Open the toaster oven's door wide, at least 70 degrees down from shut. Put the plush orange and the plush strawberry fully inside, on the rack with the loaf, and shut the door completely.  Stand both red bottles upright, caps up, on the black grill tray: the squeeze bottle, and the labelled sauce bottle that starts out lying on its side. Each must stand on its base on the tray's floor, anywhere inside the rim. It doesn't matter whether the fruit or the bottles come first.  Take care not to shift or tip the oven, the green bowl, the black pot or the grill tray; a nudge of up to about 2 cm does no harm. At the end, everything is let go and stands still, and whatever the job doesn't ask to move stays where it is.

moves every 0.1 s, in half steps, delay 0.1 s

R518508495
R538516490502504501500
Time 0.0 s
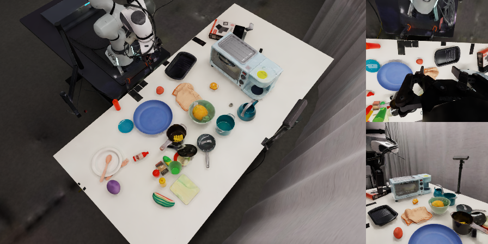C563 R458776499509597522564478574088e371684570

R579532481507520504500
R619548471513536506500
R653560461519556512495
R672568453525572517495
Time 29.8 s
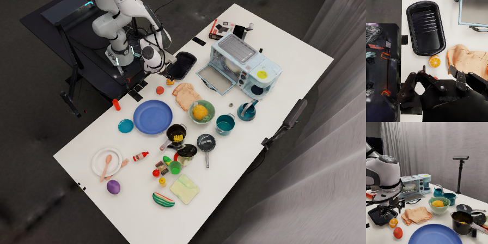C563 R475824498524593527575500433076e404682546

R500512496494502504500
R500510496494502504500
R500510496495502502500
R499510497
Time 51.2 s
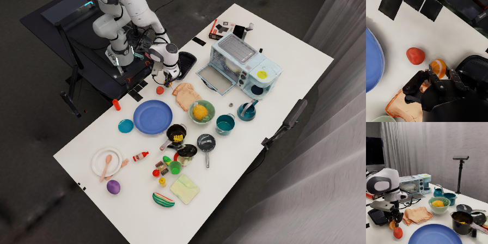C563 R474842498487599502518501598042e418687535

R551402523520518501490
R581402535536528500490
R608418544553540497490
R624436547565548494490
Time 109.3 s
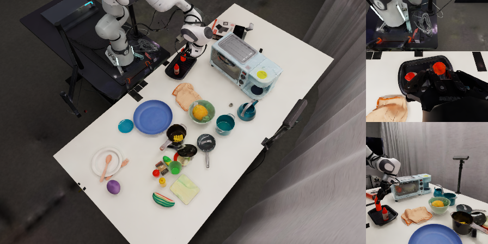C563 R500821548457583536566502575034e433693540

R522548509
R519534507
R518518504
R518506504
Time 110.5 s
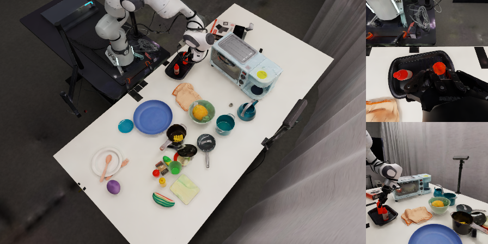C563 R503829549458582538567500574034e439698537

hold
R496500503
R496500503
R496500503
R496500503
R496500503
R496500503499500502526
R496500503499500502526
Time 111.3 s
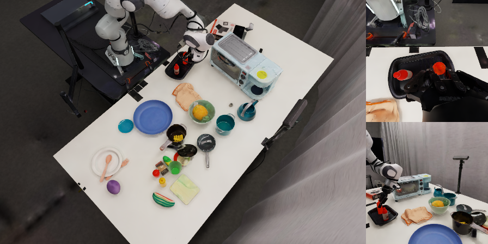C563 R503829549458582538567500574034e439698537

R496500503500500500526
R500498500500500500518
R510474489500500500509
R518452482
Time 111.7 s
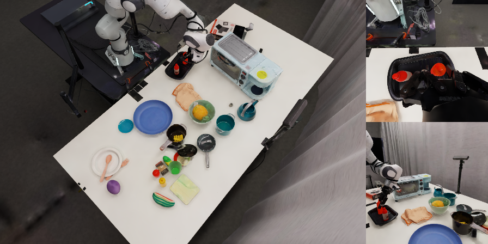C563 R502830550457581539567501574059e439698537

R531422473
R540400464
R545374458497500496506
R547356454497500496506
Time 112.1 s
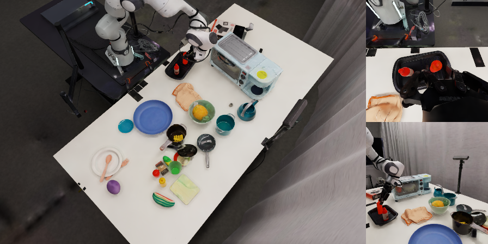C563 R506822547456581539567501574060e438697537

R534348463497500496527
R520348472499500497522
R508378484498500499519
R501406489498500499510
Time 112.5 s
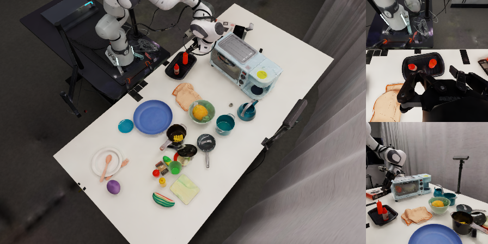C563 R512804542457581539567500574077e435695539

R498446495
R497472496
R497486496
R497490496
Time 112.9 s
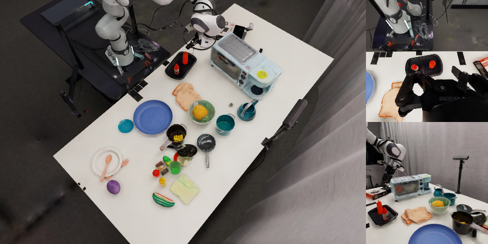C563 R512793542456582538566501575088e432693540

R499492497
R500492496
R499492497
R499492497
R499494502
R501496503
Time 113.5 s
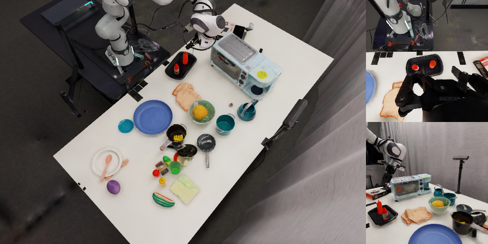C563 R512792541457582538567501574088e432693540

hold
hold
hold
hold
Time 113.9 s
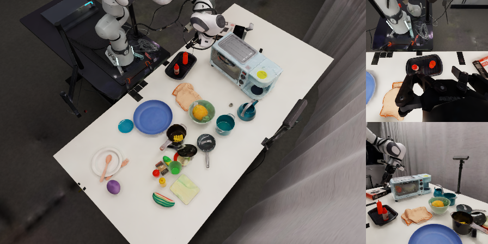C563 R512792541457582538567501574088e432692540

hold
hold
hold
hold
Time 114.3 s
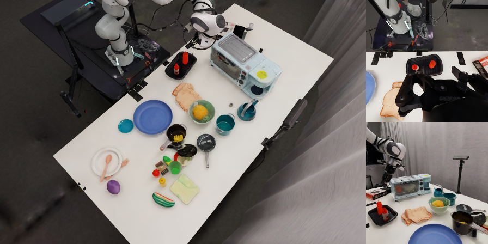C563 R512792541457582538567501574088e432692540

hold
hold
hold
hold
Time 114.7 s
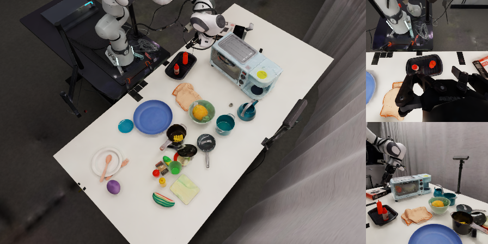C563 R512792541457582538567501574088e432692540

hold
hold
hold
hold
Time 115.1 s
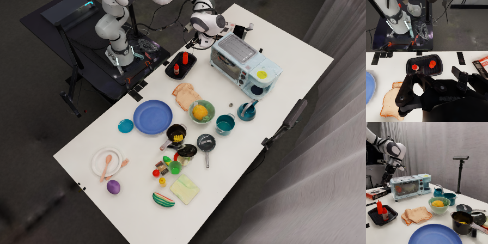C563 R512792541457582538567501574088e432692540

done
